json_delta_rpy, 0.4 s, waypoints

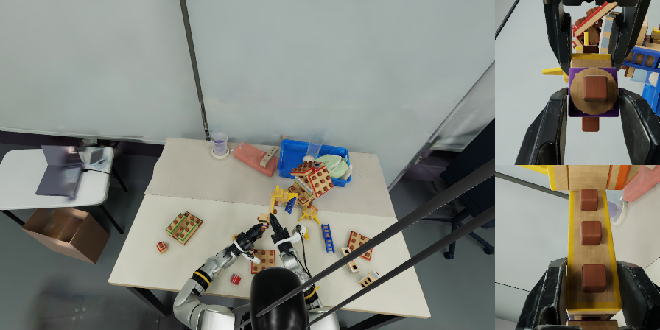R 356 -31 192, 94 35 2, 14 -31 -94, 31. L 325 9 175, 56 -75 34, 14 -32 -94, 31. Camera -103 78 1016, 66 -1 -75, 2 -100 3

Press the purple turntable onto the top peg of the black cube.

{"right": {"position": {"x": -5.5, "y": 9.7, "z": -3.5}, "rotation": {"roll": -0.6, "pitch": 0.4, "yaw": 2.1}, "grip": 0.00}, "left": {"position": {"x": 13.0, "y": 8.7, "z": 4.1}, "rotation": {"roll": 0.2, "pitch": -1.1, "yaw": 1.7}, "grip": 0.00}}
